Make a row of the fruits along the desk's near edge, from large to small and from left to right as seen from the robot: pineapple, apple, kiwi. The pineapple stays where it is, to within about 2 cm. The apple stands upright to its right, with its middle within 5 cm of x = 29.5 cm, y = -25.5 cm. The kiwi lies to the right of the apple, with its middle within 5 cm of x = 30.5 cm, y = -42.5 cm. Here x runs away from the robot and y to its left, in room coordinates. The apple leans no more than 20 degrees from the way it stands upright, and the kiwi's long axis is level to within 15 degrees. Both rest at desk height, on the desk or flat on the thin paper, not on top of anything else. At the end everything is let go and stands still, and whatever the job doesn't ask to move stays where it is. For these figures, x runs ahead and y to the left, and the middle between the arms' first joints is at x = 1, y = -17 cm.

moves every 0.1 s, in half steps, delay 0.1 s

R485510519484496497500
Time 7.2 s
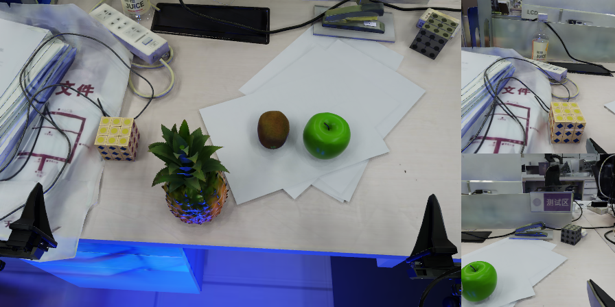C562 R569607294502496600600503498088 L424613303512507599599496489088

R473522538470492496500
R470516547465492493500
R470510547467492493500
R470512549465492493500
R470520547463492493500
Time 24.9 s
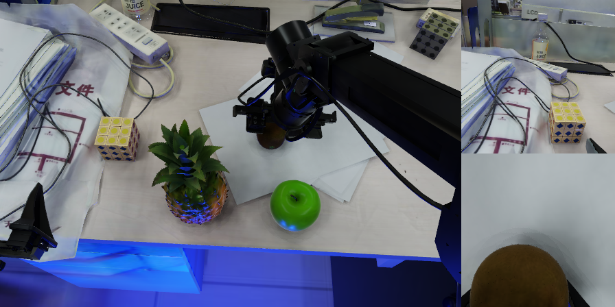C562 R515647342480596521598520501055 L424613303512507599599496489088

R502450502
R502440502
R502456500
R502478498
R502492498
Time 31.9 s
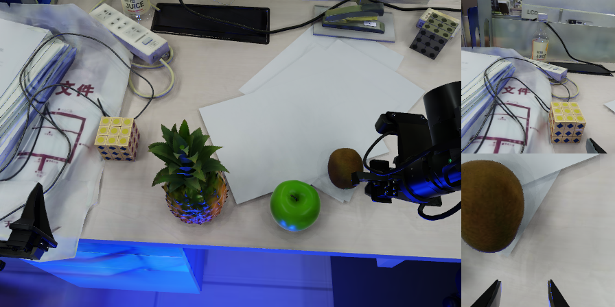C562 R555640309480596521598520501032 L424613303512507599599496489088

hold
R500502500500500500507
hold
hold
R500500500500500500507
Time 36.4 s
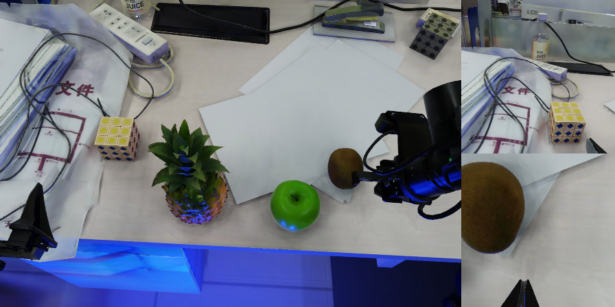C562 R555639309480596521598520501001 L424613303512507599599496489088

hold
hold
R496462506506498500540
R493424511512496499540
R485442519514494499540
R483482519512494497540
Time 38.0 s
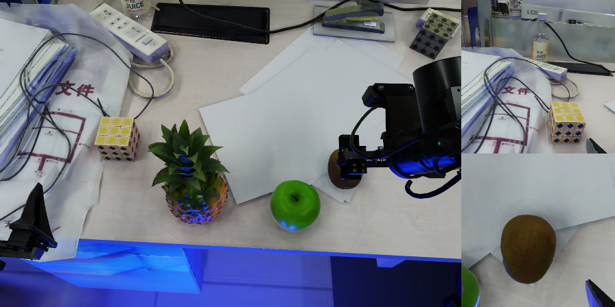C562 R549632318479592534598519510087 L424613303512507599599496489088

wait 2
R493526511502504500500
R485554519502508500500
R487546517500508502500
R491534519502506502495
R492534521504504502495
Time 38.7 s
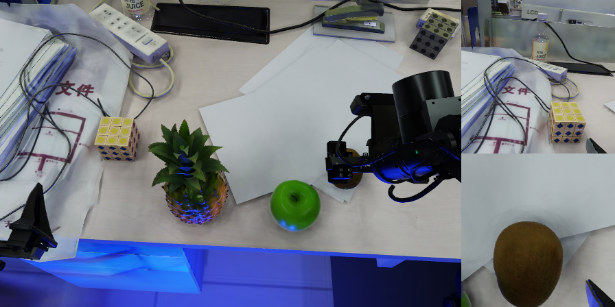C562 R547640320480592535598519507086 L424613303512507599599496489088

R493538517502504500494
R493530515500502500494
R495518512502502500494
R497516508500502500495
R498508506502500500494
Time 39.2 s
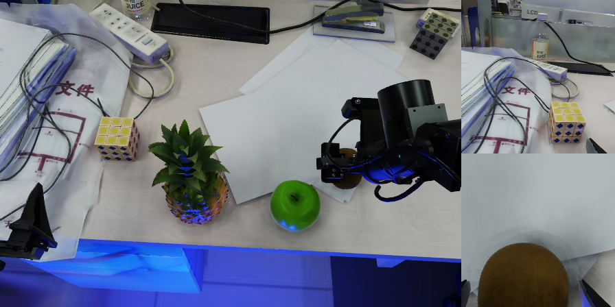C562 R545647323480591536598519506076 L424613303512507599599496489088

R500504502500500500494
R500500502500500500494
R500500500500502500494
R500502500500502500494
R500500502500500500494
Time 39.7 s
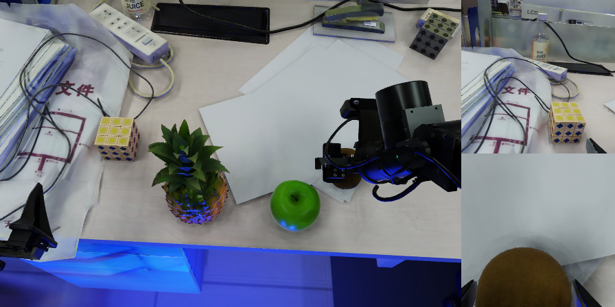C562 R545647323480591536598519506066 L424613303512507599599496489088

R500500502500500500494
R500502500500500500494
R500500500500500500494
R500500500500502500494
R500500500500502500494
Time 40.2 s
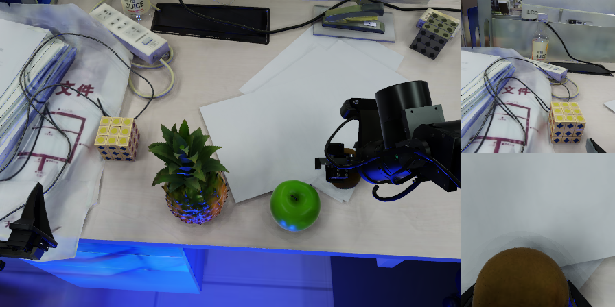C562 R545647323480591536598519506057 L424613303512507599599496489088

R500500500500500500494
R500500500500500500495
R500500500500500500495
R500486500500500500507
R500470500
R500454500
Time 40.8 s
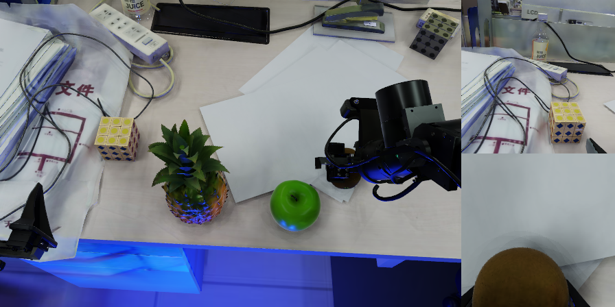C562 R545646323480591536598519506055 L424613303512507599599496489088

R500444500
R500464498
R500486496
R500500494
hold
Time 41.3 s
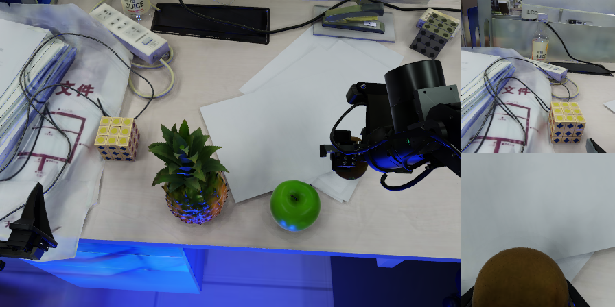C562 R545639324480591536598519506055 L424613303512507599599496489088

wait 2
R518500475
R536500453
R529498466
R529502466
R535506455
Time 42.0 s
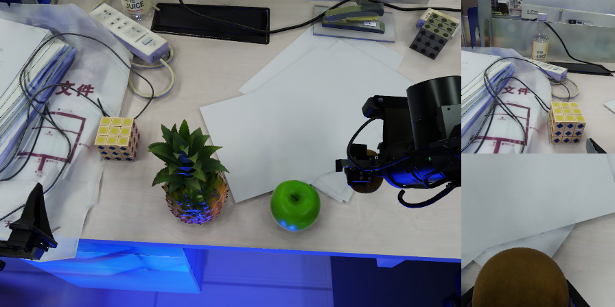C562 R551639316480591536598519506055 L424613303512507599599496489088

R539506455
R529514466
R518522475
R513522483
R511516489
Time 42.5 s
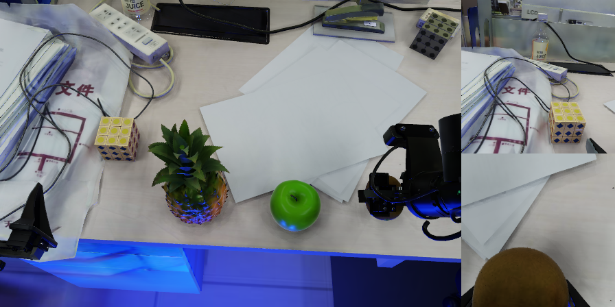C562 R558643307480592535598519505055 L424613303512507599599496489088

R506510496
R502510500
R500510502
R502514500
R502516500
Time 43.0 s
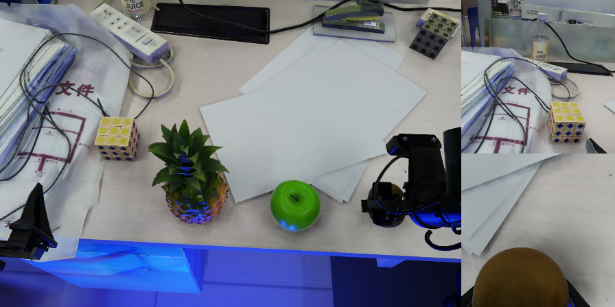C562 R559646306480591536598519506055 L424613303512507599599496489088

R502516500
R500512500
R498508502
R498504502
hold
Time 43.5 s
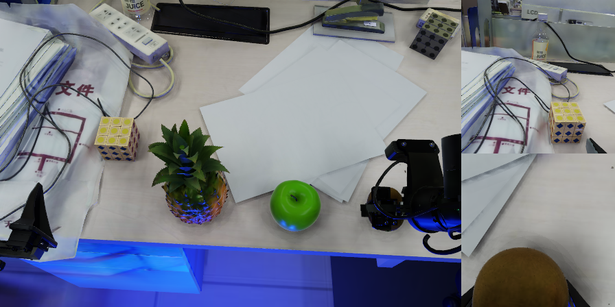C562 R559648305480591536598519506055 L424613303512507599599496489088

hold
hold
R498502502500500500518
R500502500500500500518
R500500500500500500511
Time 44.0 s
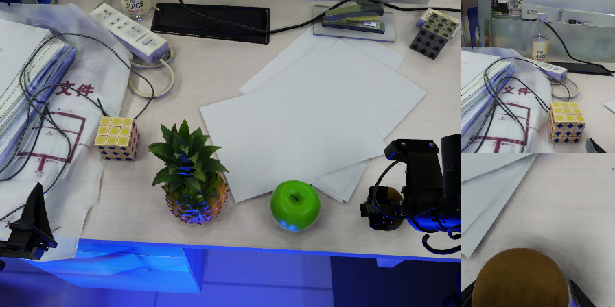C562 R559648306480591536598519506066 L424613303512507599599496489088

hold
hold
hold
hold
R505478492500500500516
R509458483500500500516
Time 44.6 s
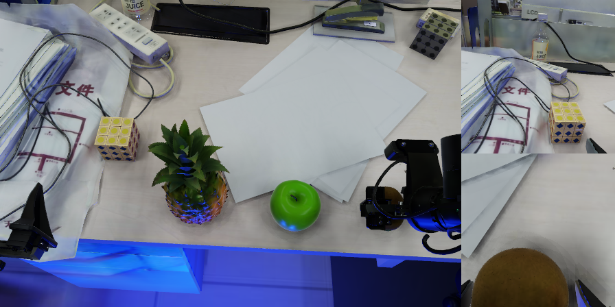C562 R559648305480591536598519506075 L424613303512507599599496489088

R514436475500500500509
R515428467
R517428463
R515430461
R508460473
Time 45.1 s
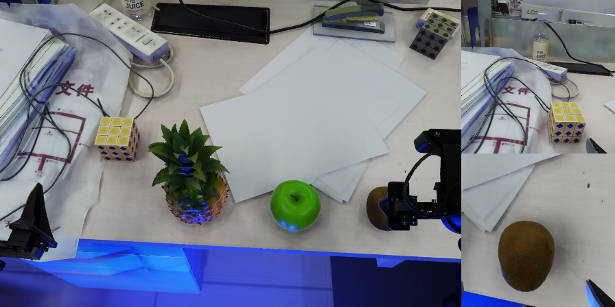C562 R563632300481590538598519506087 L424613303512507599599496489088

R501486486
R499502492
R500500498
hold
hold
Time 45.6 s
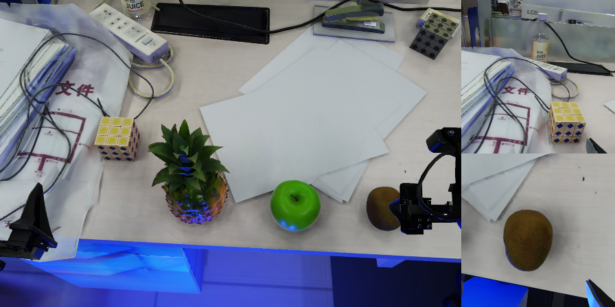C562 R564628298480591537598519506087 L424613303512507599599496489088

hold
hold
hold
hold
hold
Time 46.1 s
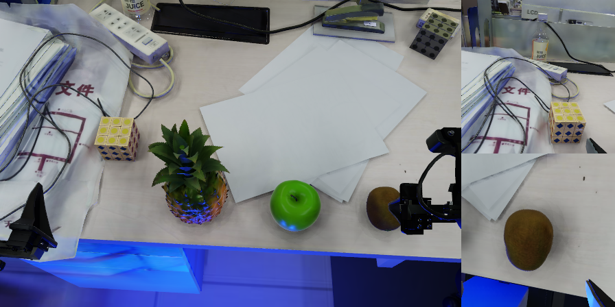C562 R564628298480591536598519506087 L424613303512507599599496489088

hold
hold
hold
hold
hold
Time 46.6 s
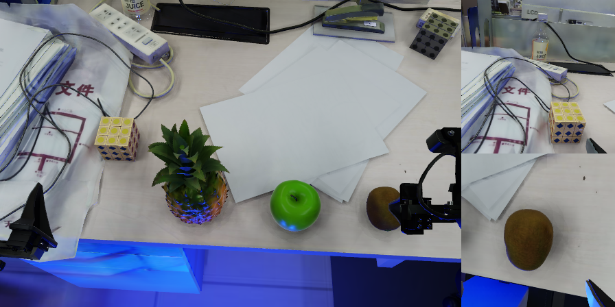C562 R564628298480591536598519506087 L424613303512507599599496489088

done
